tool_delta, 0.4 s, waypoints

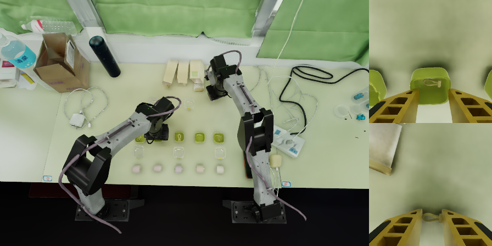R 139 890 442, -6 99 14, 92 0 40, 21. L -123 868 235, 0 100 -1, 100 0 -1, 33. Camera 903, -1 95 32, 100 1 0

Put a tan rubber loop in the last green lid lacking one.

R507502471499503500493 L508505468496505500498
